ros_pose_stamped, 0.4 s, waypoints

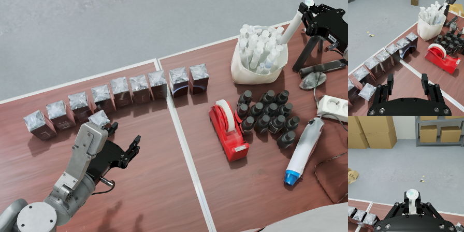R 505 -358 360, 94 21 -25, 19 -98 -11, 11. L 378 93 276, 59 -66 -46, -75 -66 0, 50. Camera 144 56 1012, 31 -10 -94, -31 -95 0
right_pose: {position: {x: 0.5047, y: -0.3584, z: 0.3598}, orientation: {x: -0.789, y: -0.044, z: -0.605, w: 0.103}}
right_gripper: {position: 0.0107}
left_pose: {position: {x: 0.3776, y: 0.0928, z: 0.2758}, orientation: {x: 0.781, y: -0.350, z: 0.471, w: 0.214}}
left_gripper: {position: 0.0498}

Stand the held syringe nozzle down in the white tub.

right_pose: {position: {x: 0.5082, y: -0.3798, z: 0.3560}, orientation: {x: -0.786, y: -0.040, z: -0.611, w: 0.085}}
right_gripper: {position: 0.0001}
left_pose: {position: {x: 0.3763, y: 0.0947, z: 0.2769}, orientation: {x: 0.781, y: -0.350, z: 0.471, w: 0.213}}
